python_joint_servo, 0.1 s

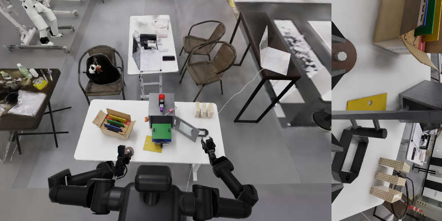R joints -7 -62 37 -97 -49 0 -18, 515 -360 79, 92 10 -39, 20 -95 22, 49. L joints -12 74 -60 -131 74 0 55, 366 245 76, 76 0 -65, 0 -100 0, 40. Camera -106 -48 1380, 56 2 -83, 6 -100 2
right.servo_j([-0.117, -1.081, 0.645, -1.693, -0.853, -0.005, -0.314])
right.gripper.move(0.049)
left.servo_j([-0.215, 1.292, -1.048, -2.292, 1.300, -0.007, 0.963])
left.gripper.move(0.040)

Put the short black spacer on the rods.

right.servo_j([-0.191, -1.036, 0.616, -1.654, -0.967, 0.109, -0.301])
right.gripper.move(0.050)
